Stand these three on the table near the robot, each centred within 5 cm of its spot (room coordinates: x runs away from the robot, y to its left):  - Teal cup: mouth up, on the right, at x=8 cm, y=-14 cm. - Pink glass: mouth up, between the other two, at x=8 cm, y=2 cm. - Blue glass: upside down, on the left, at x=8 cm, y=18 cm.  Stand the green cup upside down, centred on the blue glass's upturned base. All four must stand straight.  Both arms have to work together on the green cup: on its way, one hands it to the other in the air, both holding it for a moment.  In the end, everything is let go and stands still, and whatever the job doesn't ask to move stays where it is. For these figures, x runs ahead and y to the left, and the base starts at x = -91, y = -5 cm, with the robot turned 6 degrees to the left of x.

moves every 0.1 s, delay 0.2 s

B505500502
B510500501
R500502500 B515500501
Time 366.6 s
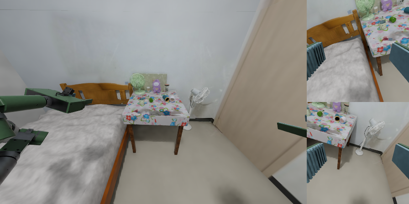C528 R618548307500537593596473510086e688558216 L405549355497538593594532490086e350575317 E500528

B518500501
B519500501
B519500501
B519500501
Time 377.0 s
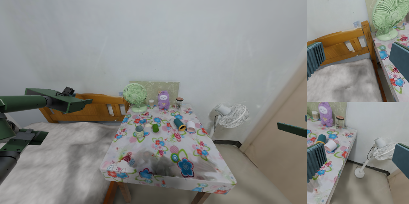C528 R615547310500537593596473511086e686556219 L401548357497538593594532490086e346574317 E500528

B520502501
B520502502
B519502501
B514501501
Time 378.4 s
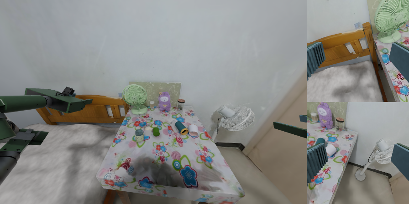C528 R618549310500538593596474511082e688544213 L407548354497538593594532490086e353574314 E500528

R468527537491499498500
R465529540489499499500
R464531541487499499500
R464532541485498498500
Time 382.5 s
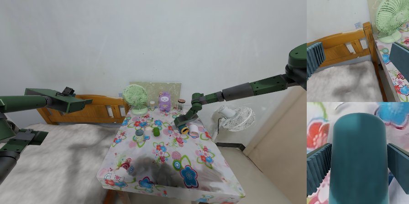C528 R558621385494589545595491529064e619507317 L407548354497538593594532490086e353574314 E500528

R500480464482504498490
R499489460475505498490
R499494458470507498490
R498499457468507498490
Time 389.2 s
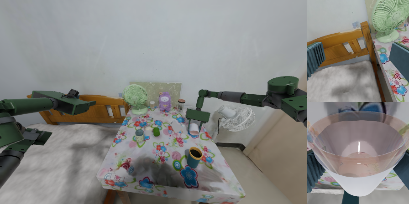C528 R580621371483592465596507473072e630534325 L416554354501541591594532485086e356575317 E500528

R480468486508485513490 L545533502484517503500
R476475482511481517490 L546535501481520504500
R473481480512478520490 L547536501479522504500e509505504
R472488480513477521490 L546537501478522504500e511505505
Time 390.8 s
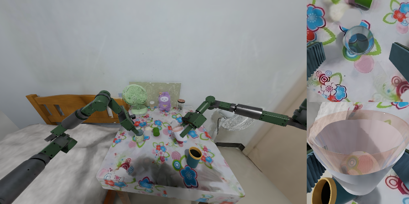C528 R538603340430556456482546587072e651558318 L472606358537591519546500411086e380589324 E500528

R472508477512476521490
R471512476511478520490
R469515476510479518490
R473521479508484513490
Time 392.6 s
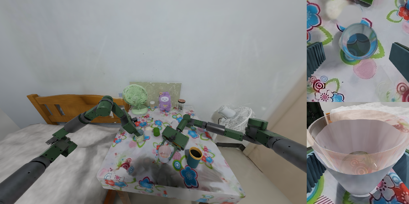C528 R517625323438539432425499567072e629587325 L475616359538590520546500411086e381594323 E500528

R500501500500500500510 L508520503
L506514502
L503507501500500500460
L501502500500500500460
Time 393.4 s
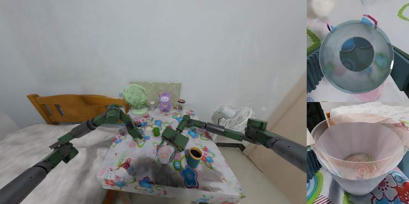C528 R517626323439539431425499566086e629587325 L478625361538591520546500411063e383599321 E500528

R506493507 L500489500
R513486514 L500478500
R519476523 L500475500496496498490
R523469531499502499500 L500477500492493496490
R518466533495507495500 L500481499486490492490
R513465531491511492500 L501484498481486489490
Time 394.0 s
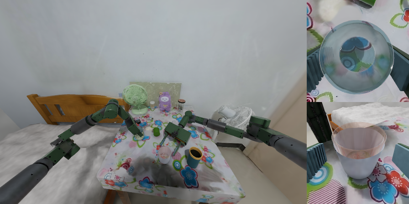C528 R525617332438539431426501567086e630582326 L478617360539591516551493414063e384596323 E500528

R504463531487515489500 L501486498477483488490
R497462531484519487500 L500486498474481486490
R489463528483522485500 L500487498473480485490
R483465525482523484500 L500488498473480486490
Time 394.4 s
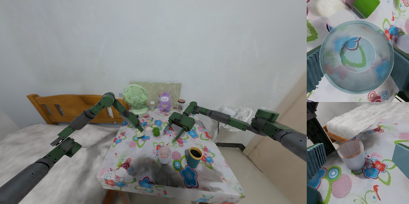C528 R527600345430537439445527579086e632571327 L479610360554584498565457438063e384597322 E500528

R478466523482523484500 L500489498473480486490
R474468521481523484500e494480503 L500489499473480485490
R469470519482522485500e487481505 L499489499473480485490
R465472518483520485500 L499489498473480485490
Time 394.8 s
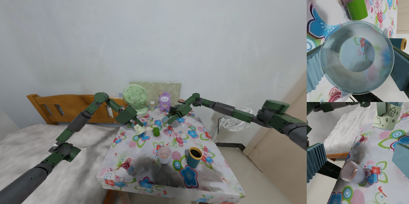C528 R518586356421541455487561579086e630560329 L479604359574566487564425484063e381605317 E500528

R461480512487516488500 L499489498473481485490
R457487507490513490500 L498490498473481485490
R461498500493508494500 L497490498473480486490
R468507494497504497500e481506505 L497488498473480486490
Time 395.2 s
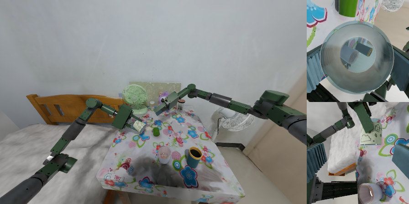C528 R501577362419548467520576562086e623552331 L479599358591541490542417536063e377617308 E500528

R483505496e490510503 L497488498476482487490e496528471
R496502499 L496488497479484488490e498524473
L495488495485489492490
L494487495490493495490
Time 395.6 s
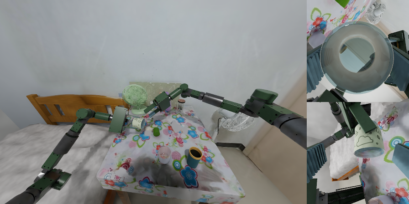C528 R492579360419550468524577559086e616551333 L478593357598521506510432573063e374627297 E500528

L497492498495496497490
hold
hold
hold
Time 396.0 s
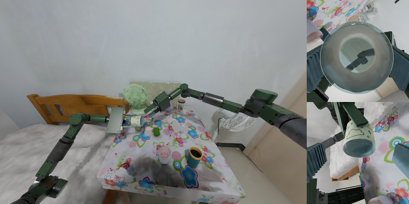C528 R492579360419550468524577559086e616551333 L477590356598517510502438579063e373630293 E500528

hold
R492506497
R484511494
R479515492501500500500
R475517490
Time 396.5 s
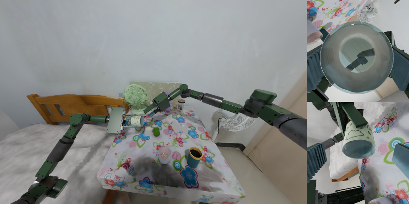C528 R490580360419550469524577559086e614553333 L477590356598517510502438579063e373630293 E500528

R476515490
R478514491
R484510494
R489507495
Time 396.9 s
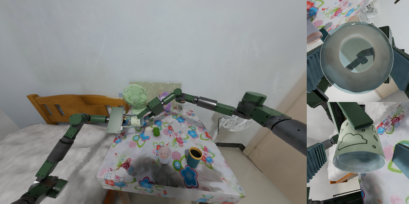C528 R480587356419550470524576560086e609555334 L477590356598517511502438579063e373630293 E500528

R494504498500501500460
R498502499500501500460
R500500500500500500476
R500500500500500500482
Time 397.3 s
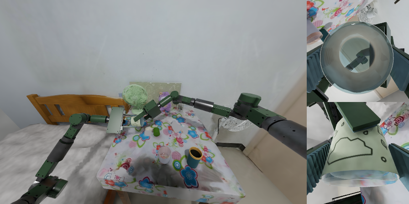C528 R476589355419550470525576560065e607557334 L477590356598517510502438579063e373630293 E500528

R499500500500500500482
R500500500500500500482
L499499500500500500523
L499499500500500500523
L499500500500500500514
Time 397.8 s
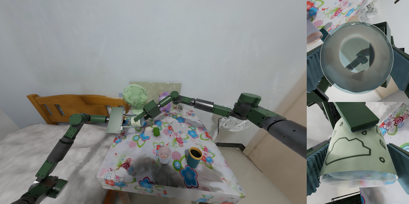C528 R476589355419550470525576560065e607557334 L477590356598517510502438579071e373630293 E500528

hold
R509500495 L489499499
R520499491499500499490 L478497497
R516505485494505494490 L470495497501500502500
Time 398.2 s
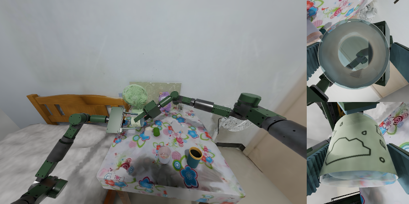C528 R478590353419550470525576560065e609556334 L475589356598517511502438579085e371630292 E500528

R509510480491509490490 L465495497502500503500
R503513479487513485490 L476498498508499509500
R498514480483517481490 L487500499513499515500
R496513483481519479490 L490499500519499522500
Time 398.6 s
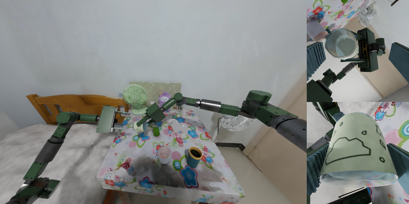C528 R483594346424558472544579543065e613549333 L462587354597523512506435576085e364625292 E500528

R495513481480519478490 L490499501523499526500
R495513483480519478490 L490498501522499526500
R495515484480519477490 L490497501520499524500
R495517485479520477490 L492495501516499519500
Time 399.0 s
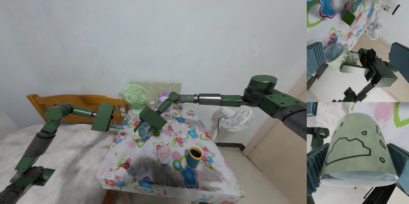C528 R481600338437573473576565501065e603534331 L458587354583550524532422553085e358613299 E500528

R495517485479520478490 L493493501512499514500
R495520486480518478490 L496496501507500507500
R497523489481518478490e466517503
R497524490484515483490e476527506
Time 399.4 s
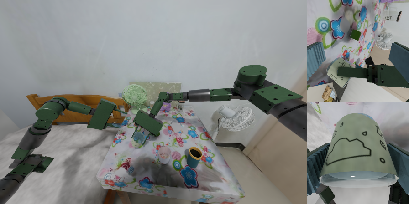C528 R479608332455582464587529459065e588529330 L456585354571561535548421539085e355604304 E500528

R498526492487511487490
R499526496492507492490
R499527498497503497490
R500515499e500518504
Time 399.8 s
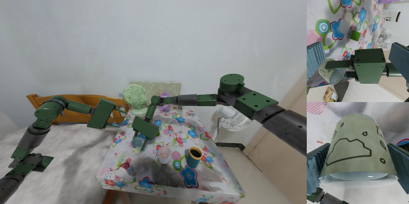C528 R479618329466583455581502441065e578536331 L456585354571561536548421539085e355603305 E500528

R500504500e502511503
hold
hold
hold
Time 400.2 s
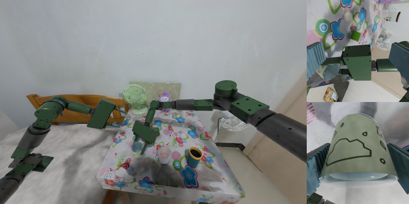C528 R479623329466582455580500440065e577541332 L456585354571561535548421539085e355603305 E500528

R499505499
R499510499
R499510500
R499508500
R499504499500500499522
R500502500500500499522
